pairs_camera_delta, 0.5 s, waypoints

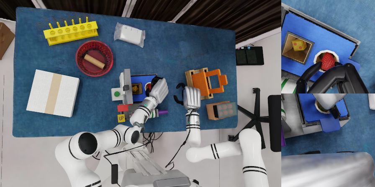R 176 -7 929, -65 -24 72, 23 -97 -11, 33, tips -11 96 120, -29 123 146, -26 72 85, -38 80 64, -56 81 57. L 51 -29 906, -25 5 97, 83 -50 24, 24, tips 22 96 110, 48 122 136, 41 79 83, 54 82 67, 68 86 54. Camera 949, 25 -6 -97

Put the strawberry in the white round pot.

R: position x=+0 y=+0 z=+0 grip=+6 thumb thumb_x=+0 thumb_y=+1 thumb_z=-1 index index_x=+0 index_y=-1 index_z=+0 | L: position x=-1 y=+1 z=+3 rotation rx=-0.1 ry=+0.1 rz=-0.1 grip=+20 thumb thumb_x=+2 thumb_y=-2 thumb_z=+4 index index_x=+0 index_y=+4 index_z=+1 middle middle_x=+0 middle_y=+0 middle_z=+0 little little_x=+0 little_y=+0 little_z=+0
